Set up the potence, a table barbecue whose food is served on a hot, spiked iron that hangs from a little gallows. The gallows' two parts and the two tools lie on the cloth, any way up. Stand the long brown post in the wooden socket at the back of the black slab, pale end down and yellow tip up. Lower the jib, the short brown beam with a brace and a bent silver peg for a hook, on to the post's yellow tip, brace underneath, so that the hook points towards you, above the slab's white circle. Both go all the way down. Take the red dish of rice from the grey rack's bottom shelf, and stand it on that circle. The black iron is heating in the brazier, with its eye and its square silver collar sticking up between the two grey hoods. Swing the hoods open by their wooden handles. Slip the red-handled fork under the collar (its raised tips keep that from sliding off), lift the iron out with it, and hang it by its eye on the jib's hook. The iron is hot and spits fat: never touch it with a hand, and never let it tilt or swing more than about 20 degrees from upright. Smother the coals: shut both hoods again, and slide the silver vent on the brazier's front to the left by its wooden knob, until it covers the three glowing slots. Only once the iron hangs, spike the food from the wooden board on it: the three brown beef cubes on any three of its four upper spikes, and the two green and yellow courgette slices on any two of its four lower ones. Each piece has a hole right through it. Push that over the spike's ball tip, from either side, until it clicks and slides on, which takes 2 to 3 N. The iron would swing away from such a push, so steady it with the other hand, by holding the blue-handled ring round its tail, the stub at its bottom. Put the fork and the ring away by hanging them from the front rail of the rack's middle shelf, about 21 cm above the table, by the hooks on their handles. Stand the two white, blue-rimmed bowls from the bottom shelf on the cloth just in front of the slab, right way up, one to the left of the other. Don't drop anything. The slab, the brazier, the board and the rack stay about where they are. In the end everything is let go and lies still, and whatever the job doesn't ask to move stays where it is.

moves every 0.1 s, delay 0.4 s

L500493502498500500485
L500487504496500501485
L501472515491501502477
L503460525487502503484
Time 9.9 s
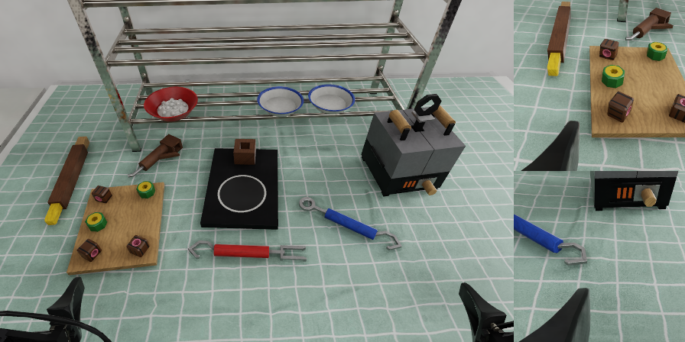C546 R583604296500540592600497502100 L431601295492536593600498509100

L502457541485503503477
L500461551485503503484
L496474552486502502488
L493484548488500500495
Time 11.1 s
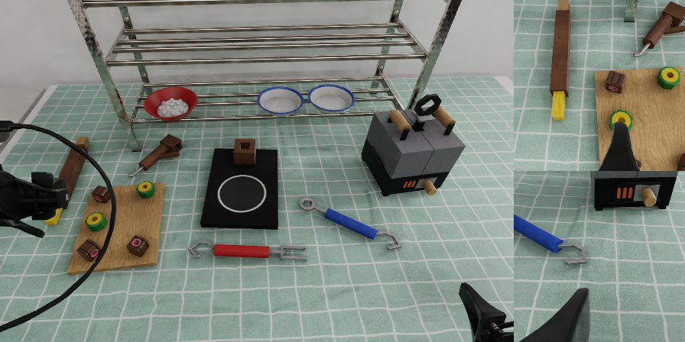C546 R583604296500540592600497502100 L427583324491565575600506507050

L484511538493499499500
L489508528495499499500
L488511526496499499500
L485514528495499498500
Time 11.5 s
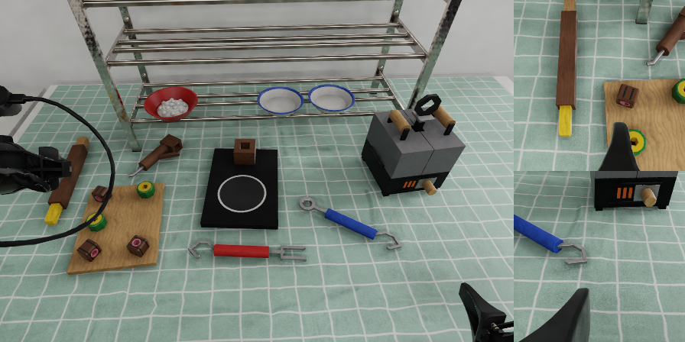C546 R583604296500540592600497502100 L423585335491571570600506507050

L482518534494499498500
L487513525496500499500
L487515524496500499500
L485518525496499498500
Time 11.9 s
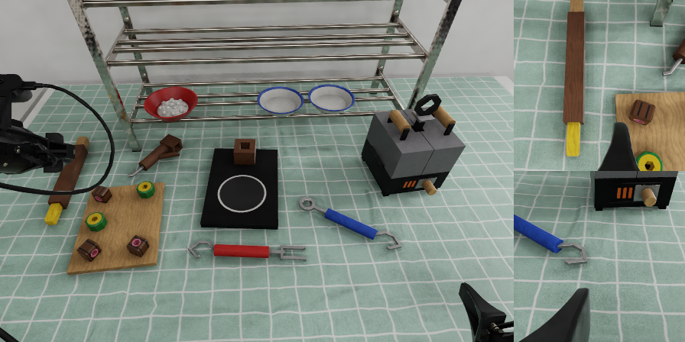C546 R583604296500540592600497502100 L419590344490575565600506508050

L481523530495499498500
L487517521497499498500
L487519520497499498500
L485522521497499498500
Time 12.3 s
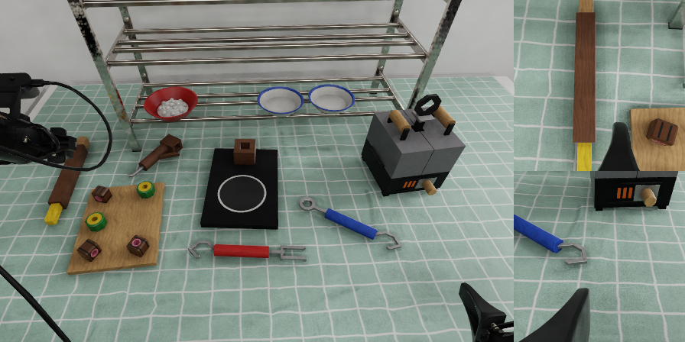C546 R583604296500540592600497502100 L414596352491579560600505508050

L481526525496499498500
L486520518497500498500
L487518516497500498500
L489517514498500498500
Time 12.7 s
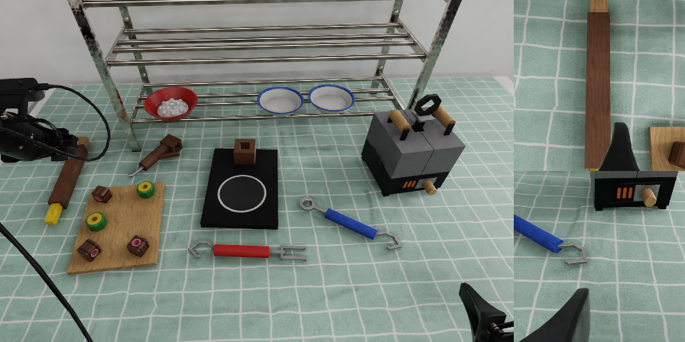C546 R583604296500540592600497502100 L409603359492582556599504509050

L489517514498499498500
L490516511
L491513510499500498500
L493509508
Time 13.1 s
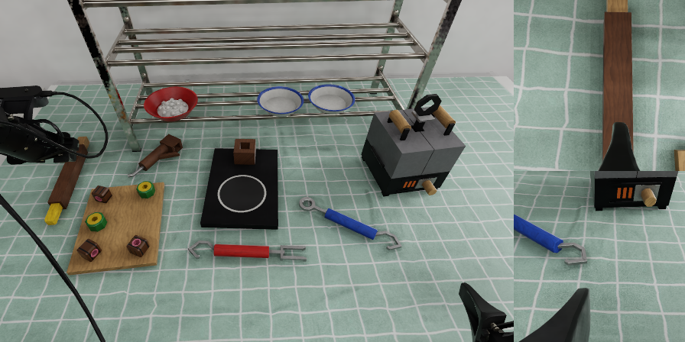C546 R583604296500540592600497502100 L404611365493585553600503509050

L494506507499500499500
L496505506
L496506506
L495507505
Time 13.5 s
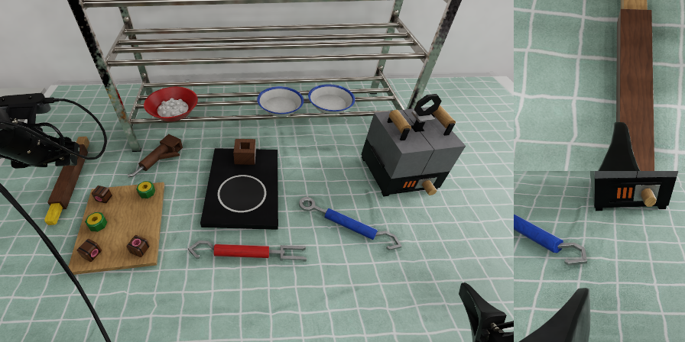C546 R583604296500540592600497502100 L401616367494586551600502510050

L495507504499499499500
L496504504
L497500504
L498499503
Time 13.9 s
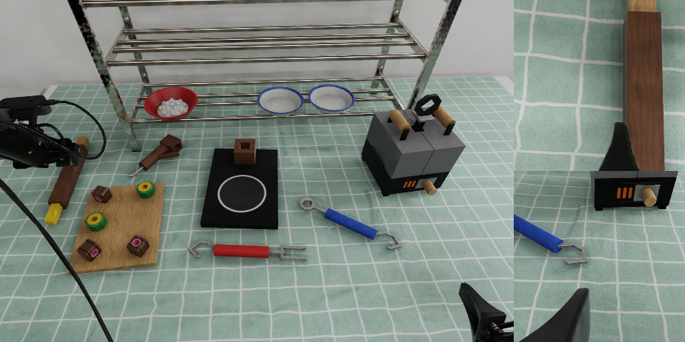C546 R583604296500540592600497502100 L400619369494587550600501510050

L499499502
L499499502
hold
hold
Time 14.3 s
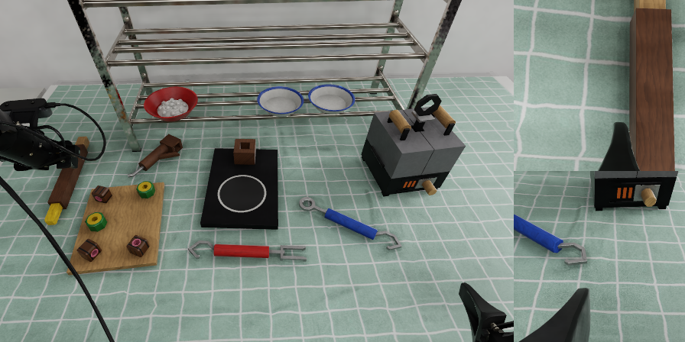C546 R583604296500540592600497502100 L399620369494587549599501510050

hold
hold
hold
R500495501498500500500 L501503502
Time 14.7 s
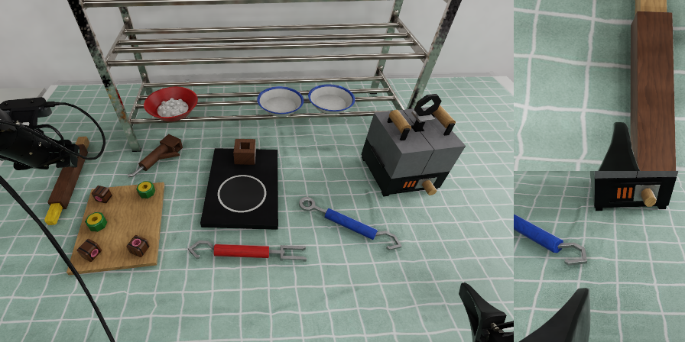C546 R583604296500540592600497502100 L399620370494587549599501510050

R500491502495500500500 L502505504
R503479509489501499500 L502511508
R505470515485502498500 L501516512501501500500
R505468525484502497500 L500517513
R504471531485502496500 L501516514
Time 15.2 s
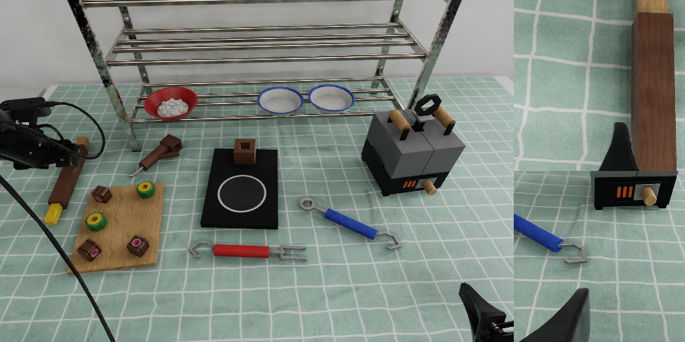C546 R583604296500542591600497502100 L399621370494587549599501510050

R503479529488501496500 L501512512
R499483531491500496500 L501508511
R494485534493498496500 L501506509
R491485537494497496500 L501505509
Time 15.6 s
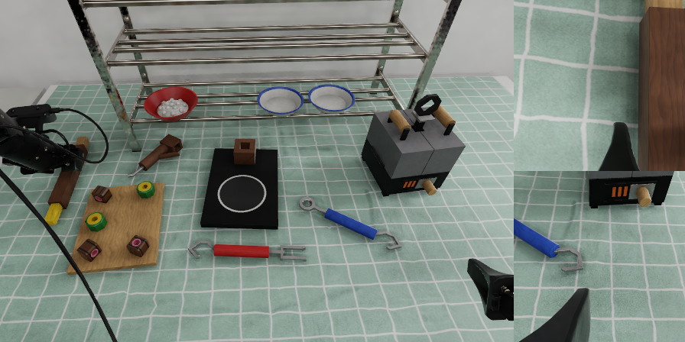C546 R583594302502557582600495500100 L398627372495588548599499511050

R488486540497497496500 L502503507
R486488541499497496500 L502502506
R484489541501496496500 L502501505
R482489542503495497500 L502499505
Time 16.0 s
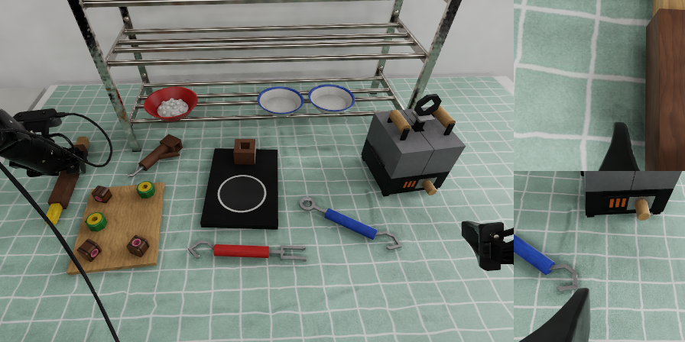C546 R582588313504565576600492502100 L398630374495587548599499511050

R479489542505495498500 L502499505
R478489541506494499500 L502498504
R475490540507493500500 L502498504
R473490539508492501500 L502498504
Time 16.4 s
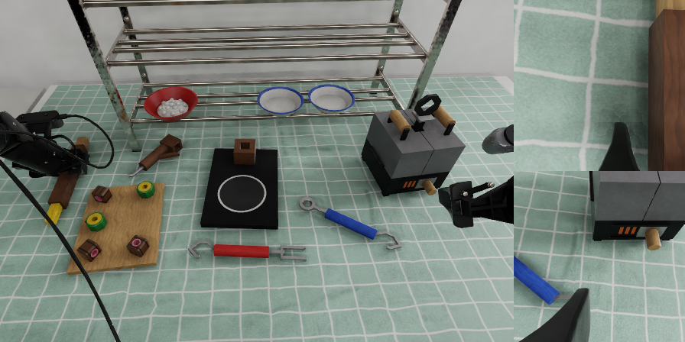C546 R578586326504567574599488506100 L398631375495587548599499511050

R471491538509492501500 L502498503
R468493535508491502500 L501499502501501501460
R465494533508490503500 L500499501501500500460
R464495531508489504500 L500500500500500500465
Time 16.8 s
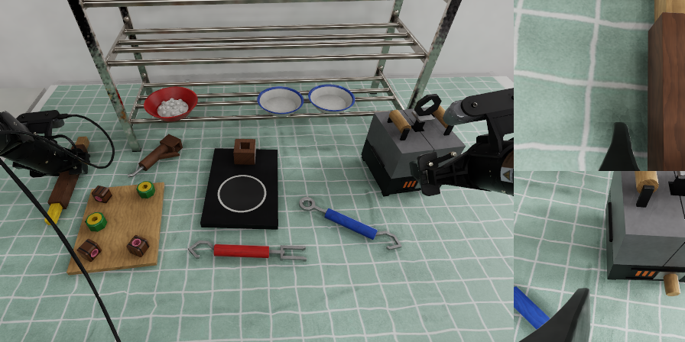C546 R570585339499563577598487512100 L399631376495587549599500511050

R461497528507488505500 L500497499500500500475
R459498526507487505500 L500494499500500500475
R458498524507486506500 L499492499500500500475
R456500521506486506500 L500484499
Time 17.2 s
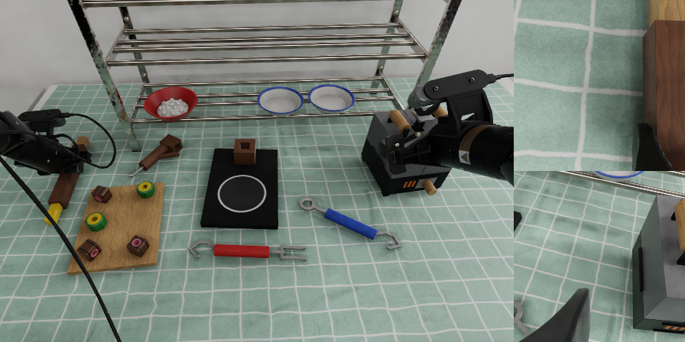C546 R561584350490557581597488520100 L399631376495587550600500510026

R455501519506485507500 L500477499
R456501517506486507500 L500472499
R455503513505485507500 L501470497501503504490
R454505510504484507500 L503470494501506507490
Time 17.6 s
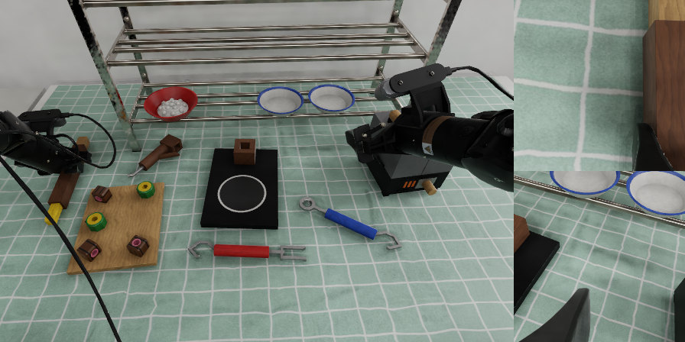C546 R548586358475551582594492533100 L399631376495587549600500510026

R463504507503487506500 L504475494500507507490
R470503504502489505500 L507478490499510510490
R476502502501491504500 L509480486499514513490
R484499501501494503500 L511479483499517516490
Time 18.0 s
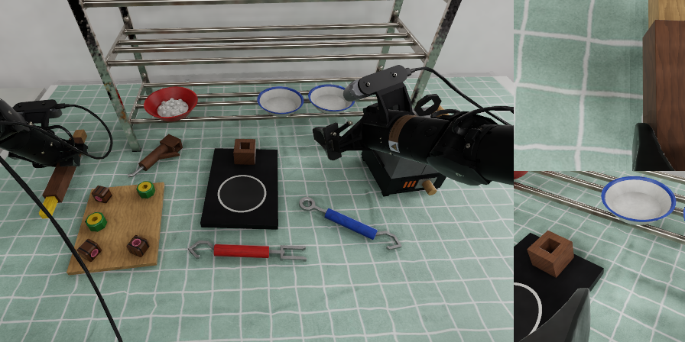C546 R534588363459546579588498547100 L399623376494586550600502508026

R490498500501496502500 L511478484500518517490
R495497500 L511477485501519518490
R496497501 L510477485502519518490
R497497501 L510478485502519518490
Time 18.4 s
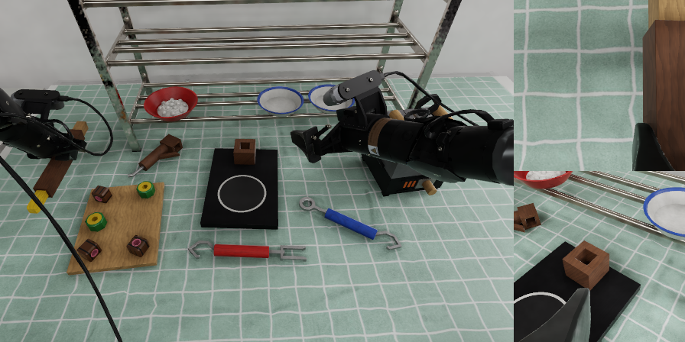C546 R527591364450543575584501555100 L402617372491586551599513494026

R497497501 L510478485502518518490
R497497500 L511479485502518518490
R498498500 L510480486502518518490
L507485491501513513490
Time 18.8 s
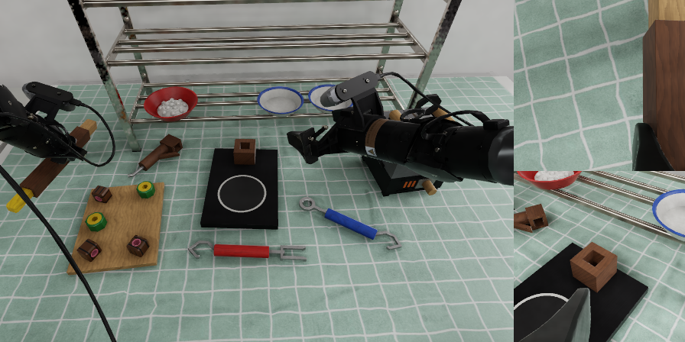C546 R526591364449543575583502556100 L405611368488583554592530474026

L506487493501512512490
L506489494501511511490
L507489494501511511490
L504491496501508508490
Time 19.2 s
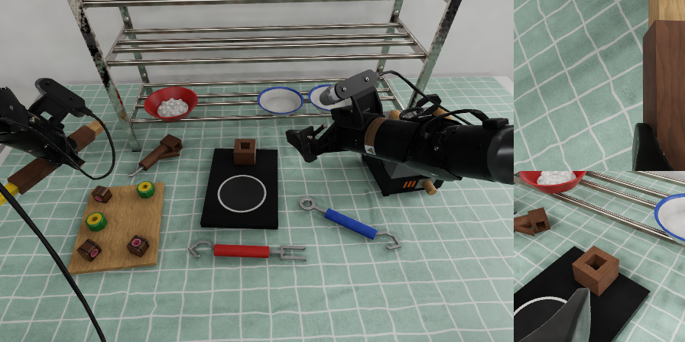C546 R525590365448542575583502556100 L408606363484580557579545458026

L504491497501507508490
L504491496501508508490
L505491496501509509490
L506491496501509509490
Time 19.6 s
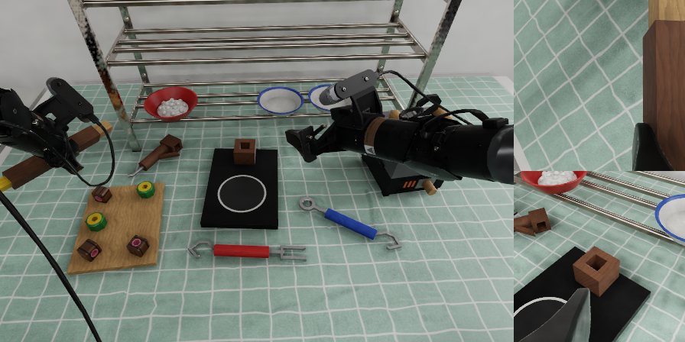C546 R525590365448542574583502556100 L410604362483579559569552450026

L504492497501507507490
L502493498501504505490
L500494498501502503490
L499495498
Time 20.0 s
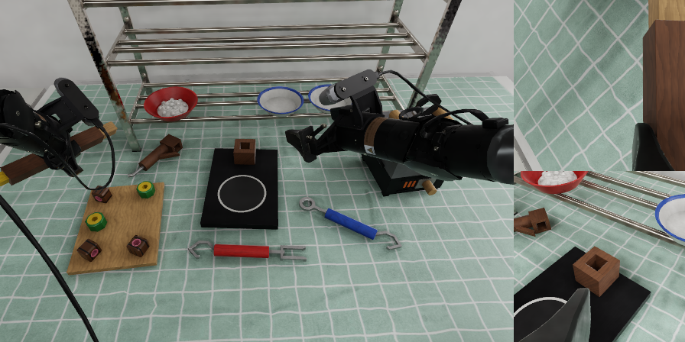C546 R525590365448542574583502556100 L412602361483578561561557444026

L499496498
L499496499
L499497499
L499497500
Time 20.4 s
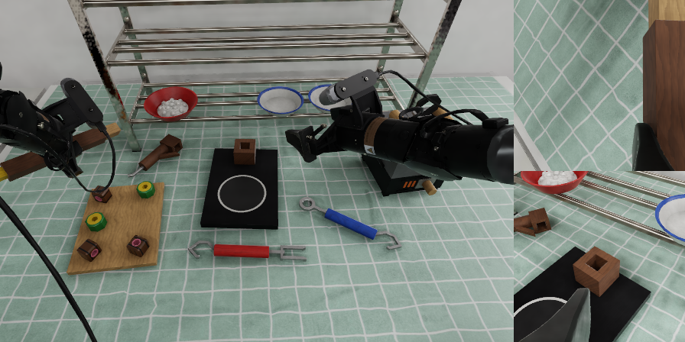C546 R525590365448542574583502556100 L412602361483577561557559442026

hold
hold
hold
hold
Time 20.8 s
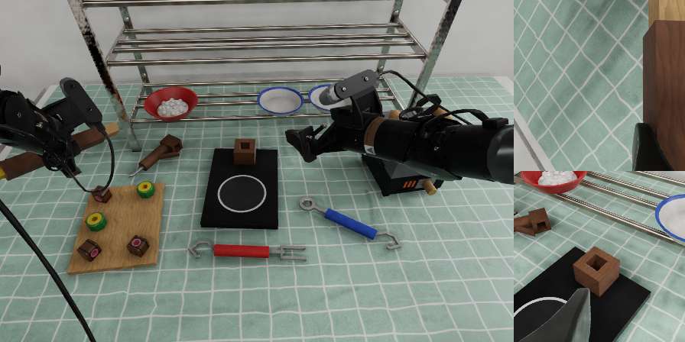C546 R525590365448542574583502556100 L412601361482577562556560442026

L505497498500506505490
L510494496500512510490
L515492497500517515490
L518492499500519516490
L518493502500519516490
L519493503499519516490
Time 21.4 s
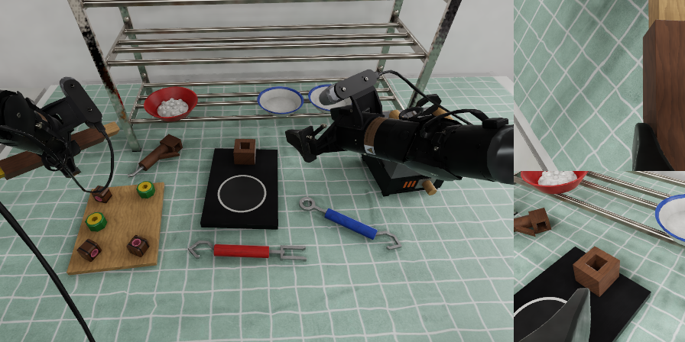C546 R525590365448542574583502556100 L413600360482576563551562440026

L519494504499519517490
L520494505499519517490
L521494507499519517490
L521494509499519517490
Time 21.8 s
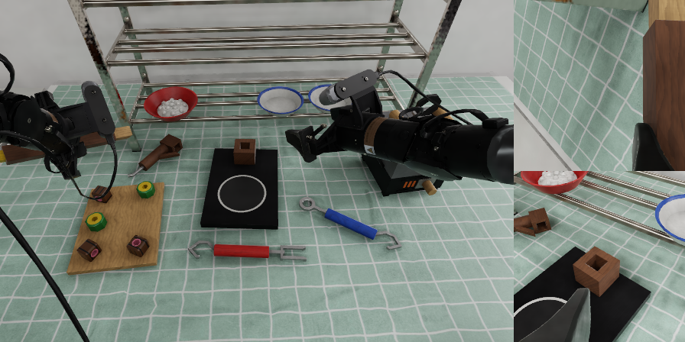C546 R525590365448542574583502556100 L418597361483573567526569432026

L523494512500518517490
L523495514500518517490
L525498515499518517490
L525499515498518517490
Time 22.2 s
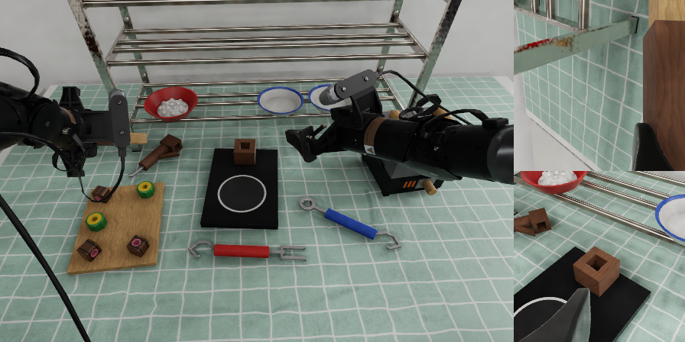C546 R525590365448542574583502556100 L425594363485570569499570429026

L526499514499518518490
L526499513499517518490
L526500513499517518490
L527500514499517518490
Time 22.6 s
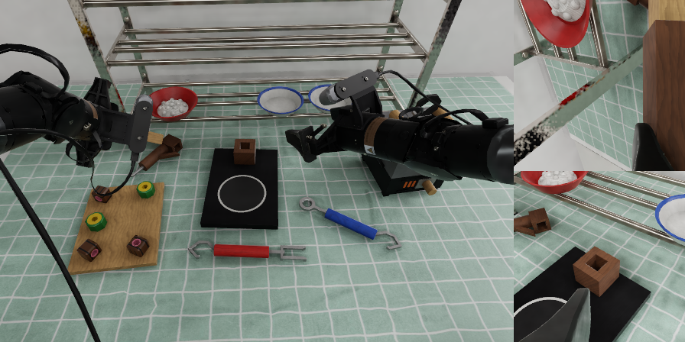C546 R525590365448542574583502556100 L433592368488567573472568433026

L529500514500517519490
L530500515500517519490
L532500515500516519490
L532500514501516519490
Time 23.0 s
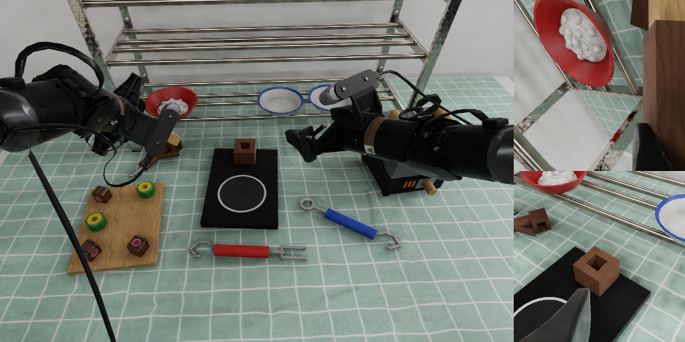C546 R525590365448542574583502556100 L443590373491564576447562442026

L534501513501516520490
L534501512502516520490
L535500512502515520490
L536500511503515520490
